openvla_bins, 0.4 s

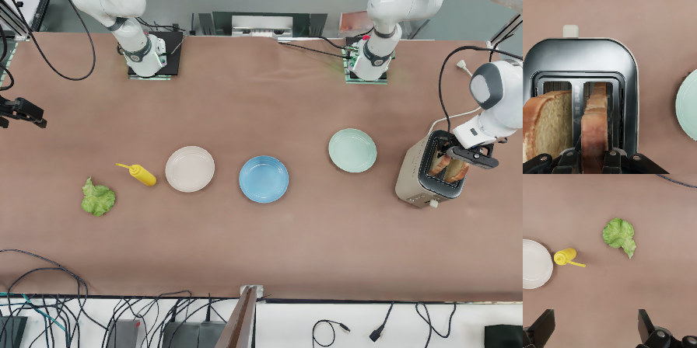R -587 -124 654, -5 26 96, -100 1 -6, 84. L 620 -63 889, 4 33 94, -91 -37 17, 18. Camera 1045, 0 -31 -95

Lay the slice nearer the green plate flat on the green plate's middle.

128 128 128 128 128 128 255 125 113 84 126 134 126 56
